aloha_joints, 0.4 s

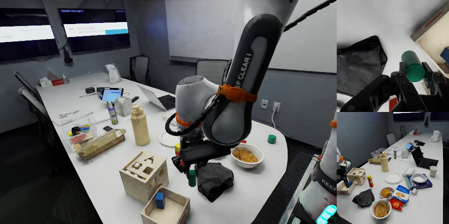R joints 14 5 14 -159 -8 166 60, 341 189 160, 2 1 -100, 44 90 2, 29. Camera 42 499 615, 71 -56 -43, -65 -76 -10
[0.237, 0.095, 0.240, -2.768, -0.147, 2.890, 1.053, 0.33]

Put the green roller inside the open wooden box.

[0.342, 0.226, 0.228, -2.573, -0.217, 2.796, 1.232, 0.00]
